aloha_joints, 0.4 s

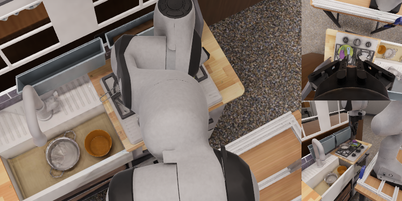R joints -42 -20 21 -160 9 138 95, 332 -140 164, -4 0 -100, -19 98 1, 23. Camera -61 124 1433, 26 -13 -96, -46 -89 0
[-0.726, -0.357, 0.363, -2.789, 0.162, 2.414, 1.658, 0.27]

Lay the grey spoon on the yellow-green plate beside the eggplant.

[-0.726, -0.350, 0.362, -2.787, 0.163, 2.416, 1.655, 0.27]
